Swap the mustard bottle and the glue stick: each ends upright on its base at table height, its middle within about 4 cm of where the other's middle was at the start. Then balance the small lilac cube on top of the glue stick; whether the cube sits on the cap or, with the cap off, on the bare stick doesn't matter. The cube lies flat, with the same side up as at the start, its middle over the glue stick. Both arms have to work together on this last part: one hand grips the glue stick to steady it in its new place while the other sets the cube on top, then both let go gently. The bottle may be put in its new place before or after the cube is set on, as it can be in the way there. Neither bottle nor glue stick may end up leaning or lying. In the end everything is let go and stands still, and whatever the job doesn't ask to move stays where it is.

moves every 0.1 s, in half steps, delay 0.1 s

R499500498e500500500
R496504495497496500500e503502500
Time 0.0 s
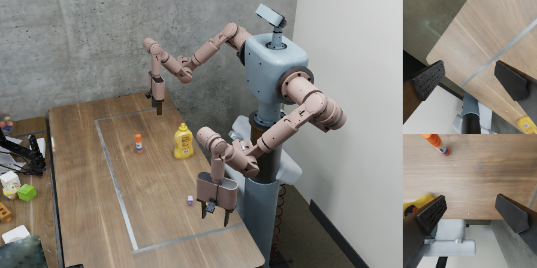C535 R444794725496600497464502593082e481762762 L515796531498600498411499545082e548764569

R494508492493490498500e504506499
R493512488490484497500e504508499
R492516483486480495500e507508500
R491520482485478494500e507510500
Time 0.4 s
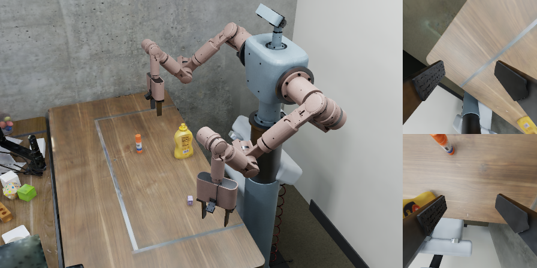C535 R442796723499600491452507588082e481763762 L515796531498600498411499545082e548764569

R489522478482476496500e509510498
R488522474479472498500e510512500
R487524472476470498500e512512499
R486526471474468499500e510512497
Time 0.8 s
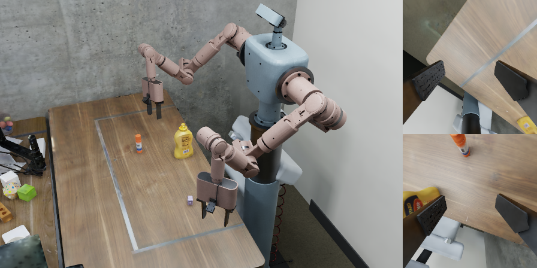C535 R440801718505597478434520573082e483765762 L515796531498600498411499545082e548764569

R486526471471468502500e513514498
R483526470471470504500e513516498
R481526472470472507500e514514499
R480526473467472510500e514516499
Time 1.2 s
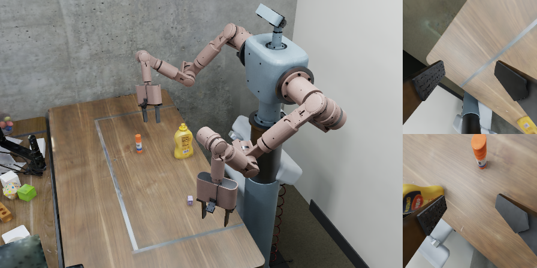C535 R437806712510591460418530548082e485768761 L515796531498600498411499545082e548764569

R478526474467474512500e514516499
R475524476468478514500e514514499
R474522482468482517500e514514499
R474522485469484518500e516514501
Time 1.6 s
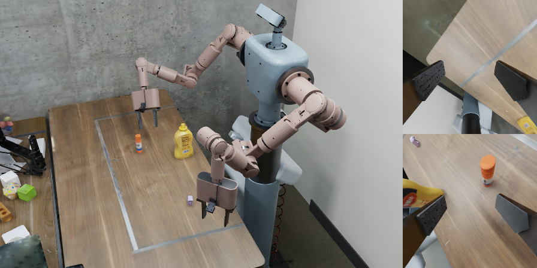C535 R432810706510580441407528523082e488771761 L515796531498600498411499545082e548764569

R473524488472486519500e514514502
R473522490474490519500e513512500
R474520495476494521500e514514499
R474518499478496521500e513512500
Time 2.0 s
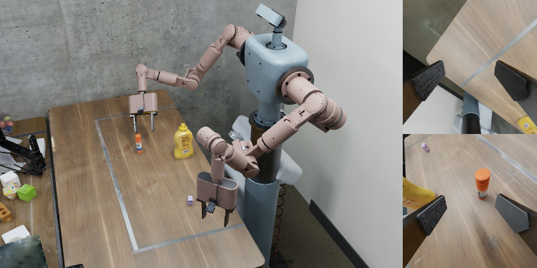C535 R427814704505569428402516508082e490773761 L515796531498600498411499545082e548764569

R477520502483498518500e511510502
R478518504485498516500e508508501
R481516504488500514500e508506501
R484512505491502512500e508506501
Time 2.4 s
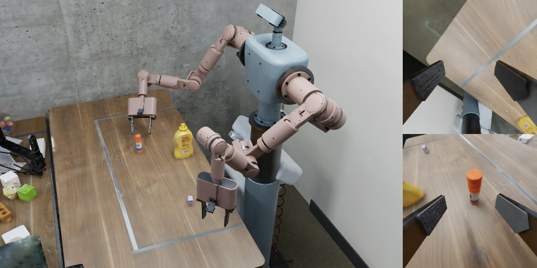C535 R423817703500560420400504503082e492775761 L515796531498600498411499545082e548764569

R486510505494502509500e506506501
R491508504496502505500e503502500
R495504504e501502502
R498502504
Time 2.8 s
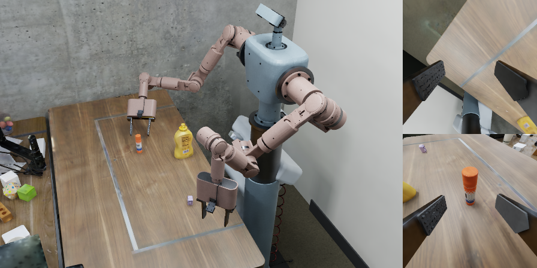C535 R422818703497558419400499503082e493775761 L515796531498600498411499545082e548764569

R496502505
R496502505
R496500505
hold
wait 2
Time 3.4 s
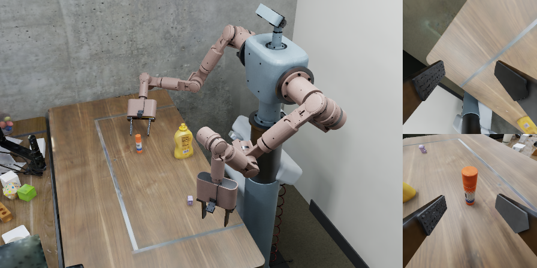C535 R422819704497558418400500504082e493776761 L515796531498600498411499545082e548764569

hold
R500508490500500500495
R500514480500500500495
R501516474499500498489
R500514477500500500489
R500514477500500500489
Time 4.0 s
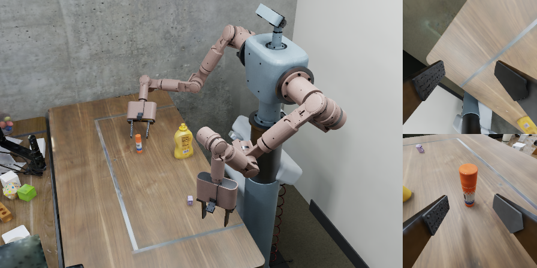C535 R421822700496557418400500505069e494776759 L515796531498600498411499545082e548764569

R499514476500500500489
R499516476500500500489
R499514478500500500490
R500510483500500500493
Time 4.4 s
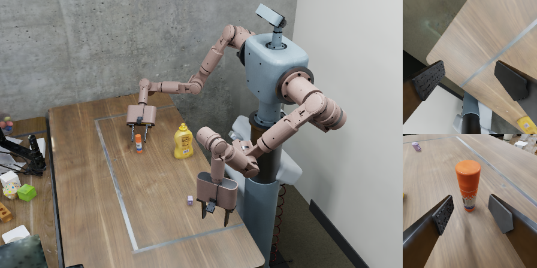C535 R421825696496558418400500505054e494776756 L515796531498600498411499545082e548764569

R500510483500500500490
R500510483500500500492
R501510484
R499506488
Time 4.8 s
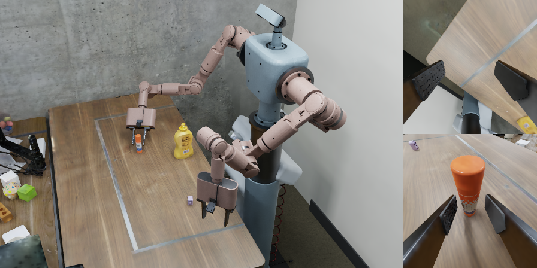C535 R421827693496558418400500505045e494776755 L515796531498600498411499545082e548764569

R499504496500500500495
R499500498500500500495
R500500500500500500489
R500500500500500500489
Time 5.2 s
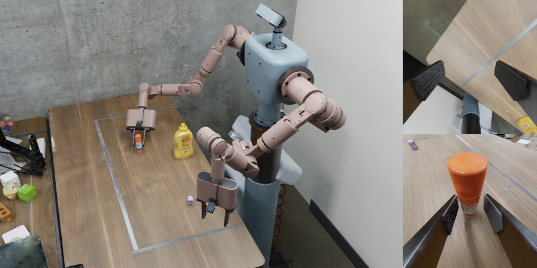C535 R421827692496558418400500505036e494776754 L515796531498600498411499545082e548764569

R500500500500500500489
R500498500500500500489
R500500500500500500489
R500500500500500500489
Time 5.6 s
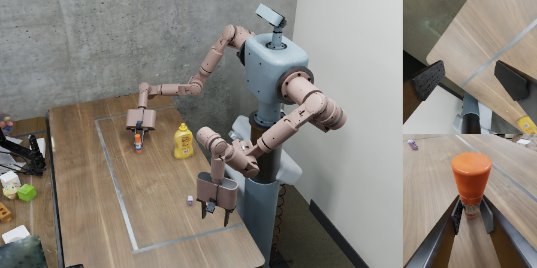C535 R421827692496558418400500505027e494776754 L515796531498600498411499545082e548764569

R500500500500500500495
R500500500500500500495
R500488500500500500495
R500476500500500500505
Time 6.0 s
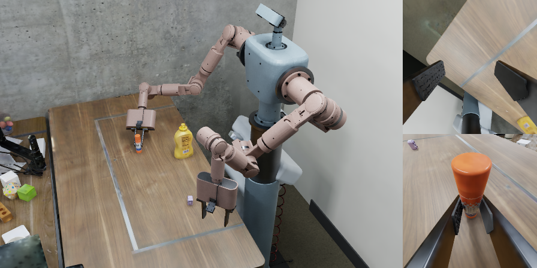C535 R421827692496558419400500505027e494776754 L515796531498600498411499545082e548764569

R500476500
R500476500
R500474500
R499476498
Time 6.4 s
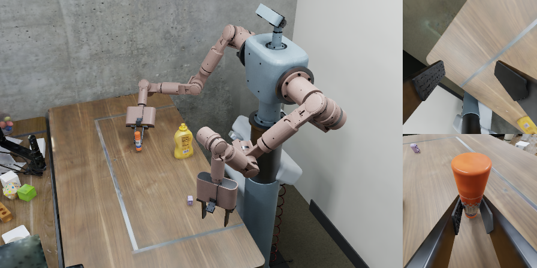C535 R421822692496558419400500505027e494776754 L515796531498600498411499545082e548764569

R499488498
hold
hold
hold
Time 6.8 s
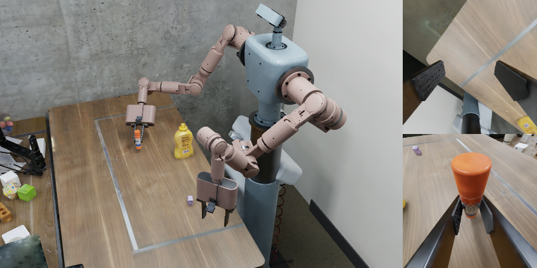C535 R421821692496558419400500505027e493775753 L515796531498600498411499545082e548764569

R506502485500496500500e495496494
R520508447499486498500e484484475
R542514399496472498500e471470452
R565512364496460498500e462454433
R588508351498452497500e460444423
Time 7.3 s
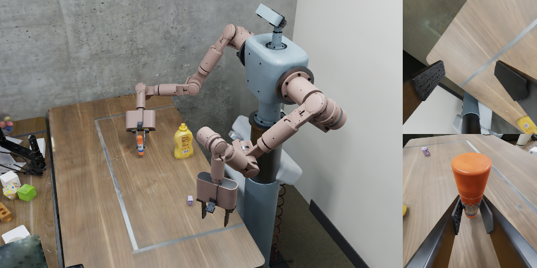C535 R429823675511556418401501487027e489770745 L515796531498600498411499545082e548764569

R603502358500448500500e463438420
R604496382501452502500e470440427
R591494414502460503500e481450442
R560496453501474502500e488468464
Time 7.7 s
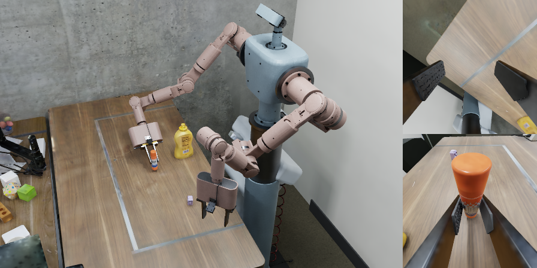C535 R450824651538557427411501454027e484761732 L515796531498600498411499545082e548764569

R523498480500490500500e494484485
R504498495
hold
hold
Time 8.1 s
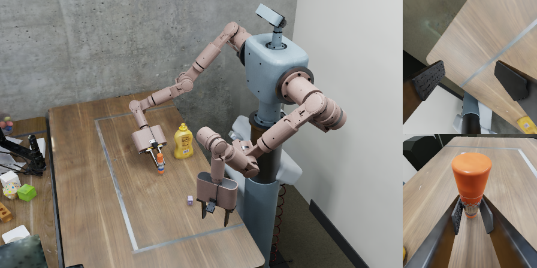C535 R454824647542557429414500450027e482757729 L515796531498600498411499545082e548764569

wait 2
R500512500
R500522500
R500520500
R498512501
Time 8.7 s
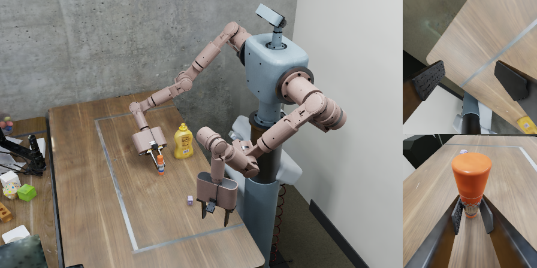C535 R454827647542557429414501450027e481755729 L515796531498600498411499545082e548764569

R498508501
R498508501
R498504501501500502519
R498502501501500502519
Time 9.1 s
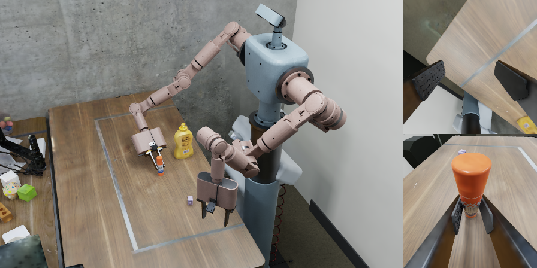C535 R452828647541557429413500450037e480753729 L515796531498600498411499545082e548764569

R500502500500500500508e497496500
R500500500
R500500500
hold
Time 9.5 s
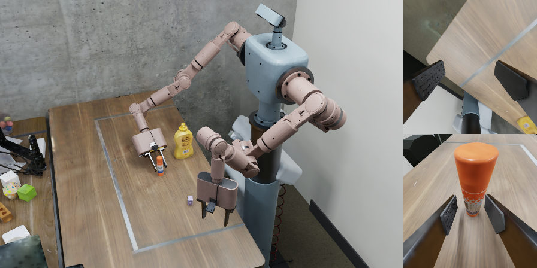C535 R453828647541557429413500450045e480754729 L515796531498600498411499545082e548764569

R496494508500498500515
R490486517500500500515
R488482517500500500506e507514510
R492486519498500501516
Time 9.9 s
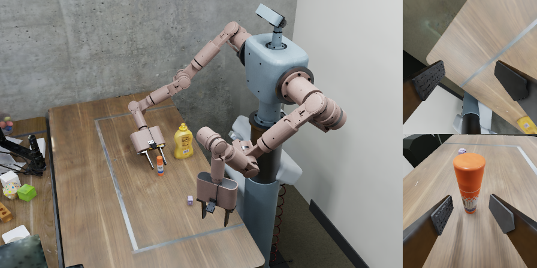C535 R451826650541558429414500450060e479754730 L515796531498600498411499545082e548764569

R490484520500500500516e501508512
R490484520500500500506
R488482521
R491490512
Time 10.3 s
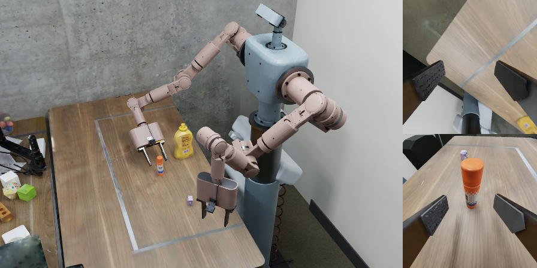C535 R449822654541557429414500450076e480755732 L515796531498600498411499545082e548764569

R491490512500500500506
R490486517500500500506
R489484518
R493492510
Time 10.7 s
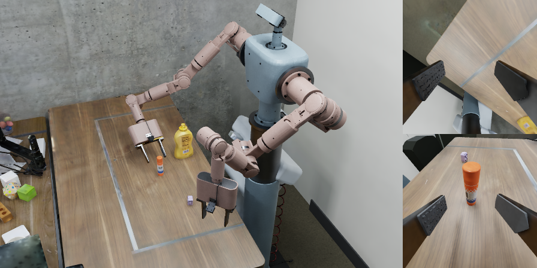C535 R448820657541557429414500450081e479755733 L515796531498600498411499545082e548764569

R497498502
hold
hold
R498494501500498503500e500500500
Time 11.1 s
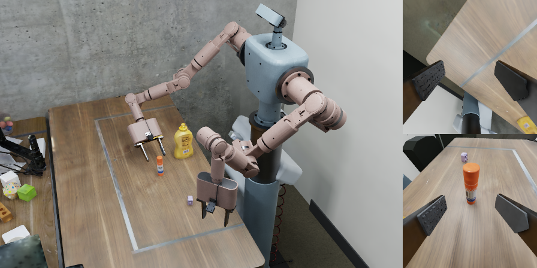C535 R448820657541557429414500450081e479755734 L515796531498600498411499545082e548764569

R497480502501490512500e499498498
R494460505501480522500e496490498
R498442507503468530500e492484499
R506428508504458539500e489480498
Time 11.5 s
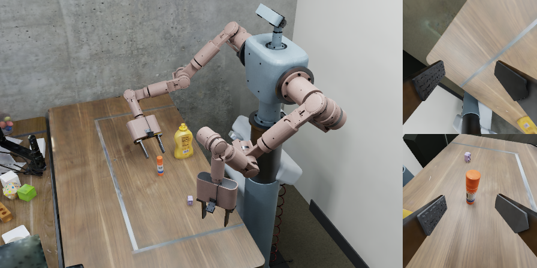C535 R448811658542566438425487435081e478753734 L515796531498600498411499545082e548764569

R517418510506450545500e489478498
R535418514509442546500e487476500
R554424522513434548500e484472502
R567434532516428548500e485472504
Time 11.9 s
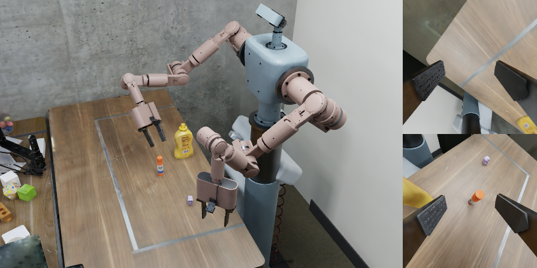C535 R456795662540583462467474409081e476749734 L515796531498600498411499545082e548764569

R575448546518426544500e485474506
R574460559520430540500e486474508
R567472570522434536500e486476508
R557482572523440530500e488476507
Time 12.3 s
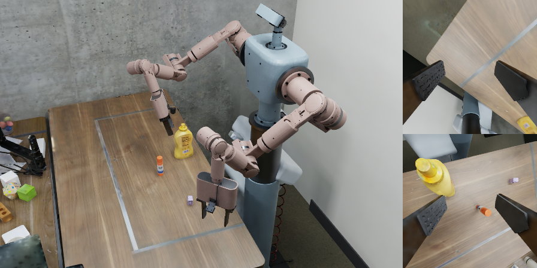C535 R470788673529595489516484403081e473745735 L515796531498600498411499545082e548764569

R543490568522450523500e489478506
R528494554519464518500e492484503
R515496534511478512500e495490504
R504498512504492505500e497496502
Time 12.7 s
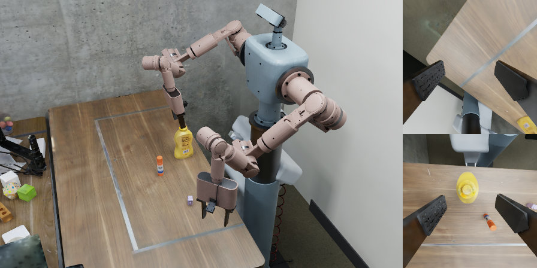C535 R476786684516598507543500410081e472742736 L515796531498600498411499545082e548764569

hold
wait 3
R501510502
R505522504500502500500
R505528504500504500500
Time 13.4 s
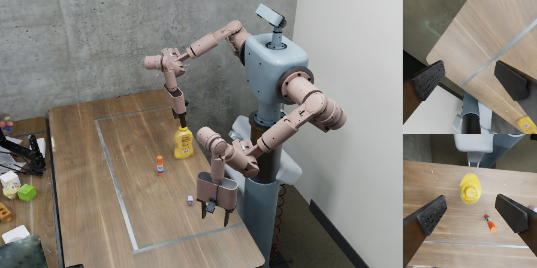C535 R477787685516598508543500410081e472742737 L515796531498600498411499545082e548764569

R505526504
R505526504500504500500e497502520
R505528504e496502521
R504528505500504500500
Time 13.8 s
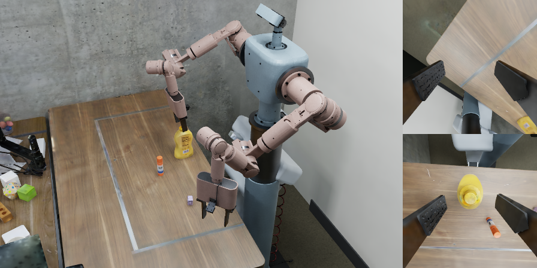C535 R478794686515598508541501409081e472745740 L515796531498600498411499545082e548764569

R505528504
R505526504
R505526504502502499496
R505528504
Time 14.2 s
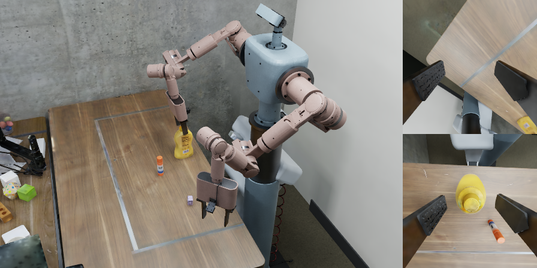C535 R479798686516598507539500408080e473747742 L515796531498600498411499545082e548764569

R505526504
R504518502
R503518500
R503520500
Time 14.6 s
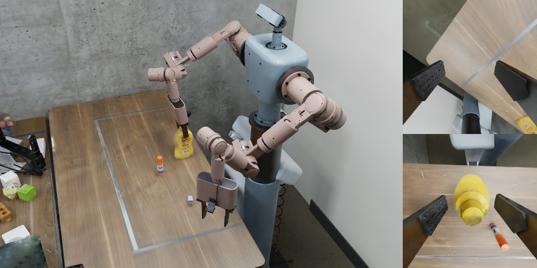C535 R479803686516598507538500408078e474749743 L515796531498600498411499545082e548764569

R504518502
R504512502
R501506502500500500494
R500502500500500500494
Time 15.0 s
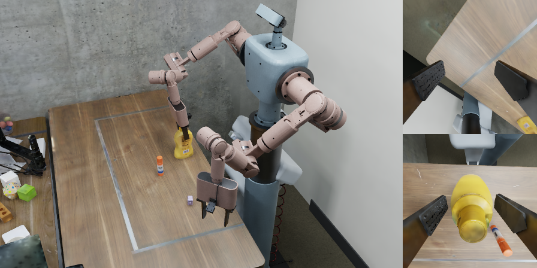C535 R480805687516598507538501408075e475750744 L515796531498600498411499545082e548764569

R499500498500500500488
R500500500500500500488
R500500500498500501488
R500500500498500501488
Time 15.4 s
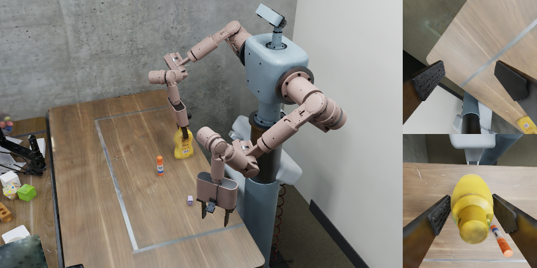C535 R480805687516598507539500408059e475751744 L515796531498600498411499545082e548764569

R500502500500500500488
R500502500500500500488
R500500500500500500488
R500500500500500500488
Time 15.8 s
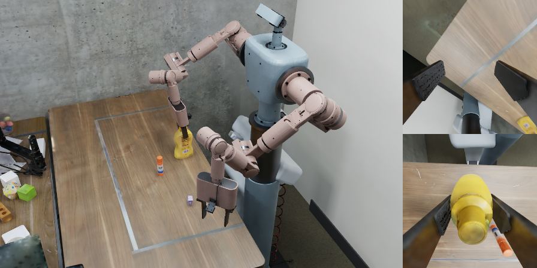C535 R480805687516598507539500408054e475751744 L515796531498600498411499545082e548764569

R500500500500500500494
R500500500500500500494
R500488500500500500494
R500476500500500500504
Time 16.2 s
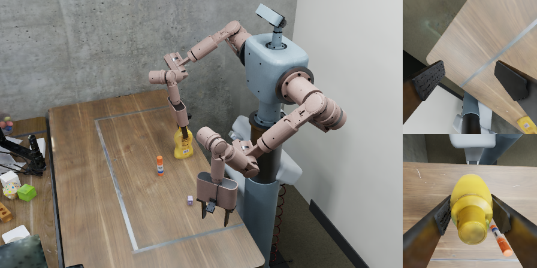C535 R480805687516598507538500408054e475750744 L515796531498600498411499545082e548764569

R500478500
R499476498
R500472500
R500476500
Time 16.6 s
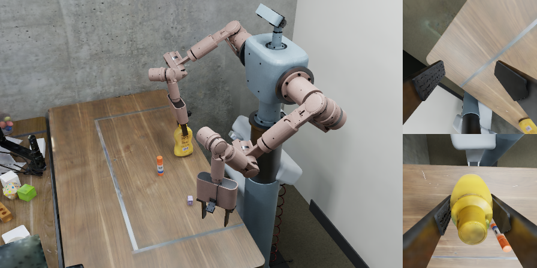C535 R479801688516598508538501408054e474749744 L515796531498600498411499545082e548764569

R499488498
R499496498
hold
hold
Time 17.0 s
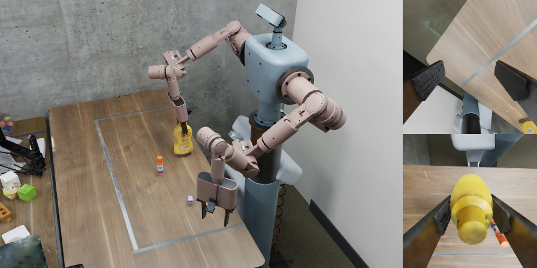C535 R479799688516598508537501407054e473747743 L515796531498600498411499545082e548764569

hold
R489498496500510500500e498498501
R452500486498536501500e494492505
R403500478497568502500e489482508
R361500482497594502500e484474512
R335500496497608502500e481468514
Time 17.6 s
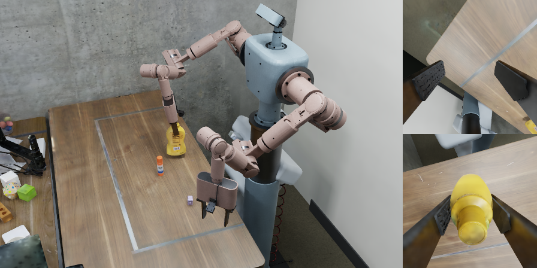C535 R463799683516599499494500400054e471744744 L515796531498600498411499545082e548764569

R326502518498612501500e479466516
R335504536499608498500e481466514
R359506548499596496500e482470513
R396506548499574496500e487476512
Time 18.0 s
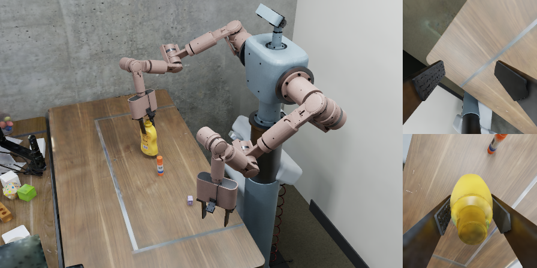C535 R430800689511599487425500434054e468739747 L515796531498600498411499545082e548764569

R440504533500544497500e492484509
R476502515500518500500e497494502
R494500502
hold
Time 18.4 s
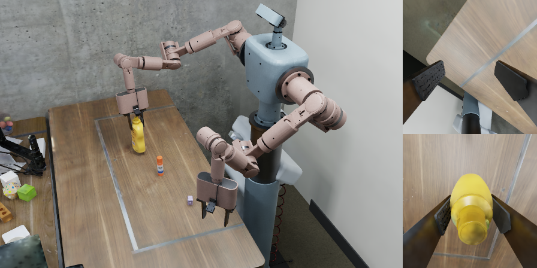C535 R421800694508599486413500450054e466736749 L515796531498600498411499545082e548764569

hold
hold
R500512500
R500524500
R501522502
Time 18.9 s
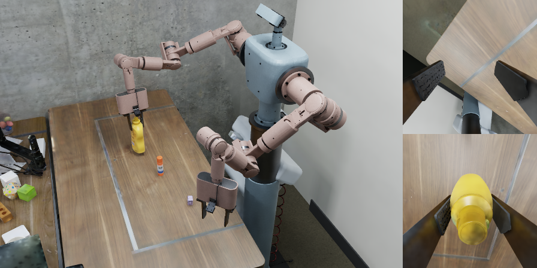C535 R421802694508599485413500450054e467737749 L515796531498600498411499545082e548764569

R501516502
R500516500
R500514500
R500510500
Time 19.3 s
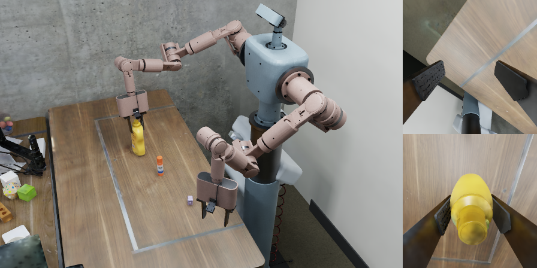C535 R421805694508599485413500451054e467738749 L515796531498600498411499545082e548764569

R500506500500500500520
R500502500500500500520
R501502502502500499509
hold
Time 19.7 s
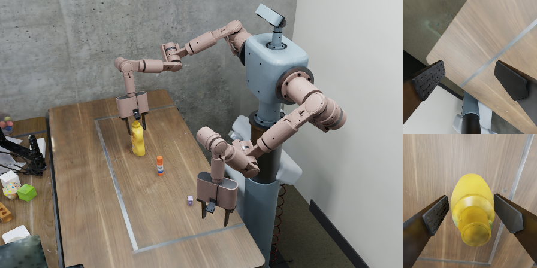C535 R421806694509598485413500451073e467739749 L515796531498600498411499545082e548764569

hold
hold
R498488501
R498476504
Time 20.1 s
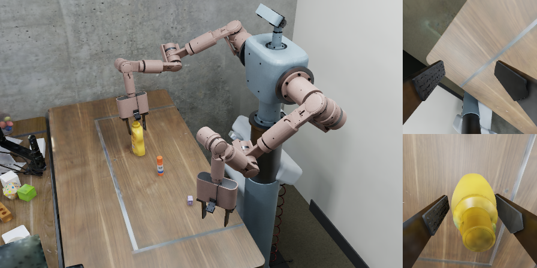C535 R421806694509598485413501451073e467738748 L515796531498600498411499545082e548764569

R496470505
R496470505
R497480502
R497480502500500500507
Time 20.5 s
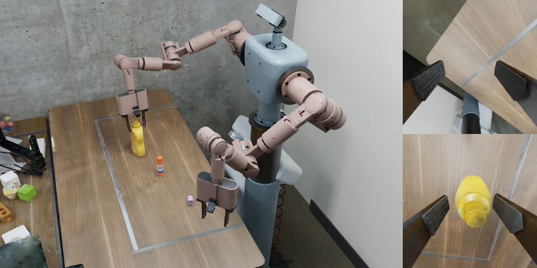C535 R421801694509599486413501450073e466736748 L515796531498600498411499545082e548764569

R498476504500500500507
R498472504
R497470502
R497470502
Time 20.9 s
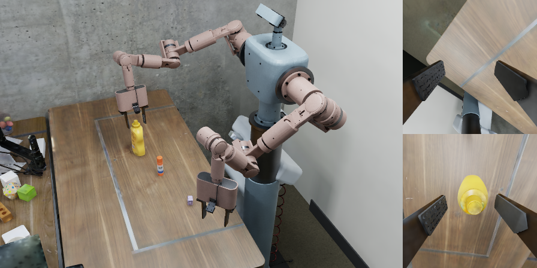C535 R421796695509599486414501450079e466734748 L515796531498600498411499545082e548764569

R497478502
R498478504
R498472504
R496470505
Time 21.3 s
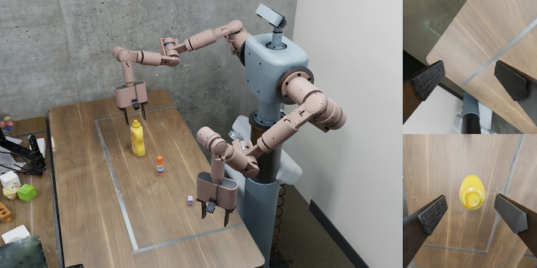C535 R421791696509599486414501450079e465731748 L515796531498600498411499545082e548764569

R495470504
R497480502
R498492501
hold
